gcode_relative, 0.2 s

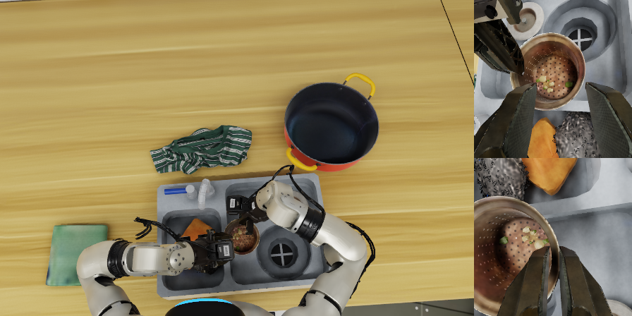R 266 -55 164, -5 43 -90, 99 -10 -10, 7. L 196 -23 211, 23 -64 -73, -96 -6 -26, 34. Camera 30 -37 1081, 40 -1 -92, -5 -100 -1

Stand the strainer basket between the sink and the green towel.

T1 G91 G1 X1.3 Y4.8 Z1.8 A0.2 B-0.1 C0.2 S0.0
T2 G91 G1 X0.0 Y-5.2 Z0.7 A0.2 B-0.3 C-0.8 S32.4
